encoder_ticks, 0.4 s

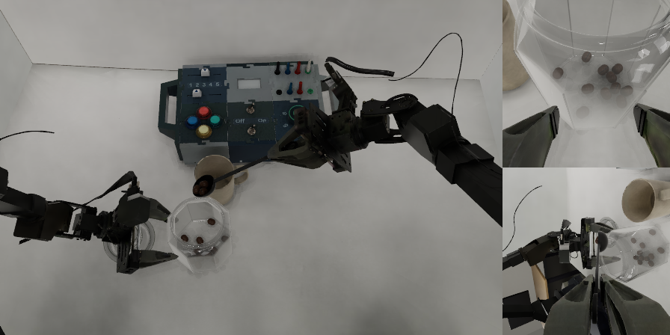R joints 12 6 24 66 64 -24, 341 -42 262, 0 85 -53, 3 -53 -85, 3. L joints 5 26 50 -80 56 161, 271 148 56, 6 -80 -59, -100 -10 3, 66. Camera -4 -13 869, 47 1 -88, 3 -100 0
2186,2113,2326,2797,2778,1780,3,2100,2338,2614,1139,2680,3880,66

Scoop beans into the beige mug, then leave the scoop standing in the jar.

2205,2193,2171,2675,2757,1900,0,2100,2338,2614,1139,2680,3880,66
